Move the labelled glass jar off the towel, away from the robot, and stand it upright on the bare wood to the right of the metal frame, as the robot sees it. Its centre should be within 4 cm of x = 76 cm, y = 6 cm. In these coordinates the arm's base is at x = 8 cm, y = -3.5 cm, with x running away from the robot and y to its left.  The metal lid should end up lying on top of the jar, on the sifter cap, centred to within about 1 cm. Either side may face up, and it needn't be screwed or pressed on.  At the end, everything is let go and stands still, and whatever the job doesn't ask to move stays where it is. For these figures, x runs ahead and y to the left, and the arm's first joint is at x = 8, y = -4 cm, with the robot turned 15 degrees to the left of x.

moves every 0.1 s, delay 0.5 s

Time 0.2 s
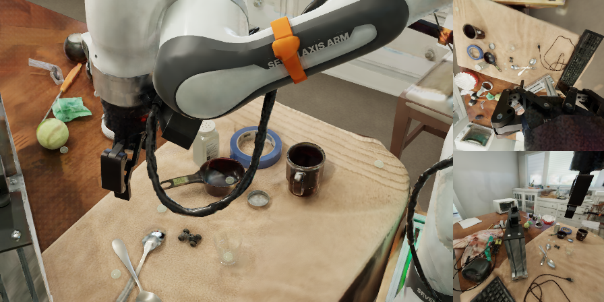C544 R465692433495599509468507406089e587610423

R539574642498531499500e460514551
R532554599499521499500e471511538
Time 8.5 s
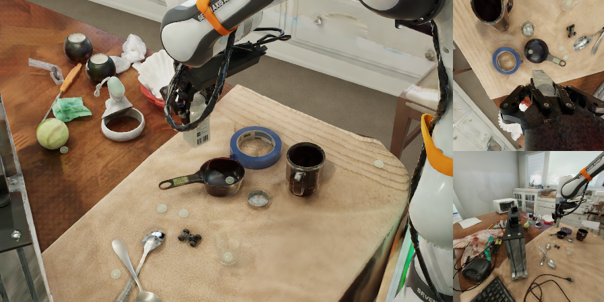C544 R482746524501600499421500439043e557619456

R499502501
hold
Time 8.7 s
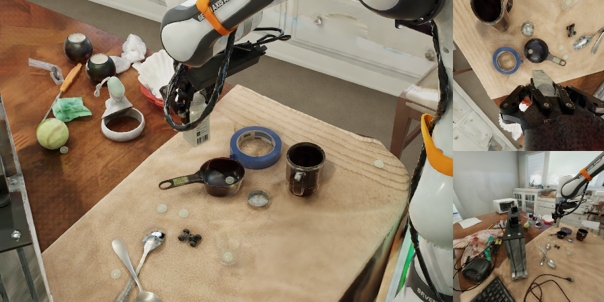C544 R482745525501600499420500440043e557619456

hold
hold
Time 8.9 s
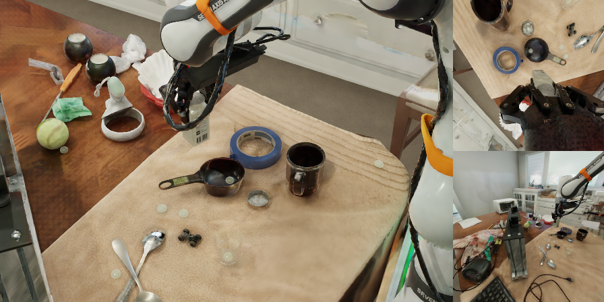C544 R481745525501600500420500440043e557619456

hold
R490500499500497501490
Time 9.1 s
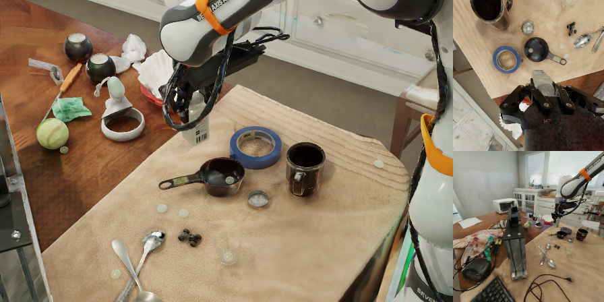C544 R481745525501600500420500440043e557619456

R480501497500495501490
R467503495500490500490
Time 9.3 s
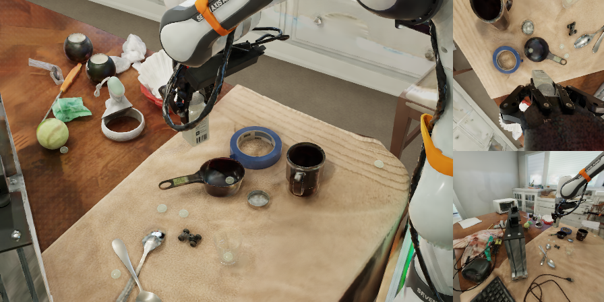C544 R481746525501600500420500440043e556619457

R458505494500487500490
R453506493500485500490
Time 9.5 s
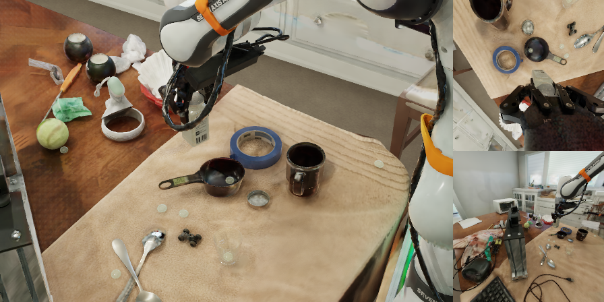C544 R481746525501600500420500440043e556619457

R451507493499484499490
R451507493499483499490
R451507494499483498490
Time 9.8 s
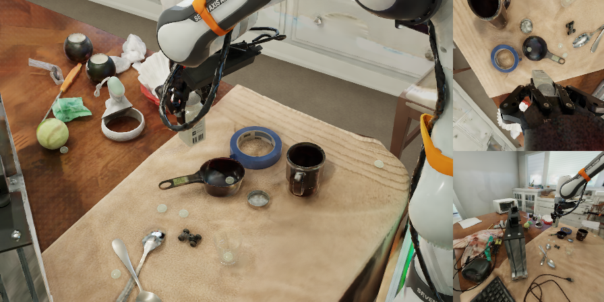C544 R478745525500600500421500438043e555620457

R451507494499482498490
R450507494499482498490
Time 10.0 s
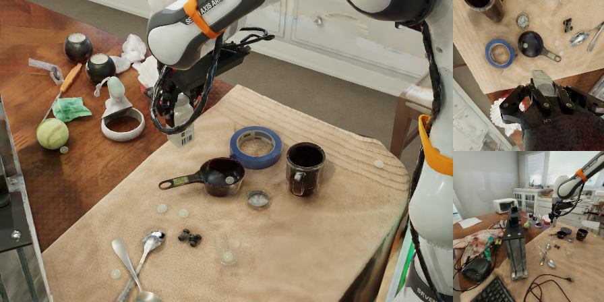C544 R472746524499600501424500435043e553621458

R450509494499482498490
R450512494499482498490
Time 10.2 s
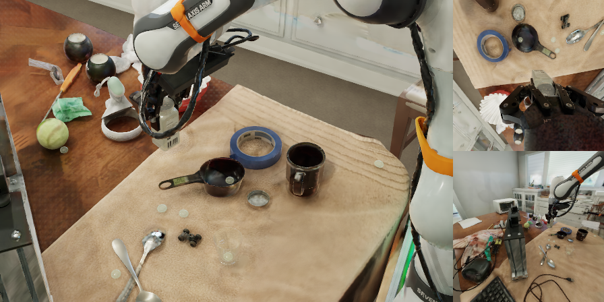C544 R465747523499600501429500430043e550623460

R455518495499484499490
R461522496499487499490
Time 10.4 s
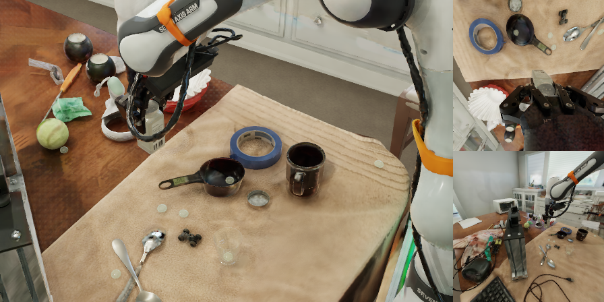C544 R458747521499600501434500425043e546626461

R470522497499489498490
R479522498500492498490
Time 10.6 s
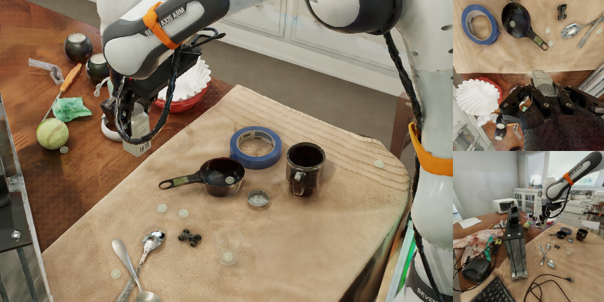C544 R451748520499600501440500420043e542629463

R485520498500494498490
R489518498500495499490
